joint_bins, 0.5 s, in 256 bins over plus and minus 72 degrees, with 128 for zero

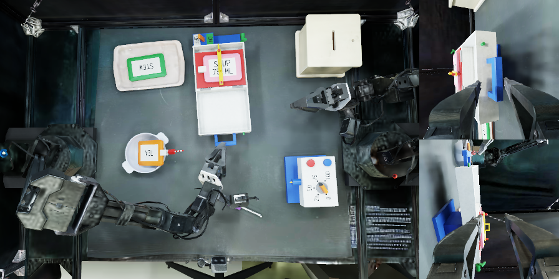R joints -76 16 65 -90 -90 -81, 131 -208 138, -24 97 -1, 0 1 100, 26. L joints -23 34 10 77 74 -54, 21 -13 97, 85 -41 -33, -39 -4 -92, 27. Camera -9 5 871, 7 2 -100, -1 -100 -2

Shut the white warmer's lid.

128 128 128 128 128 128 107 131 130 127 130 126 128 107
